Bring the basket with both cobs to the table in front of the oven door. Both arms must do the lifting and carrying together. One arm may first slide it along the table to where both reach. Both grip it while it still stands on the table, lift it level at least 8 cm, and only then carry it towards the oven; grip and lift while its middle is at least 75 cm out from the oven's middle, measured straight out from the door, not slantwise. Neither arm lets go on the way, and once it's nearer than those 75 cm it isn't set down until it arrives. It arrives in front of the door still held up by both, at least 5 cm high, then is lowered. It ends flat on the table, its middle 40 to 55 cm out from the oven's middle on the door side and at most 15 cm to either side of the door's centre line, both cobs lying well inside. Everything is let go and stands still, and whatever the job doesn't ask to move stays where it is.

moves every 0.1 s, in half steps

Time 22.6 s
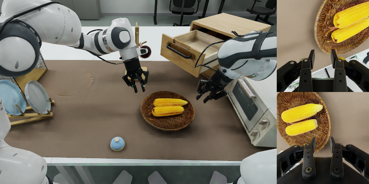C541 R576635394463593503591537482038e609529281 L504635409527590465592466483038e422540337

done
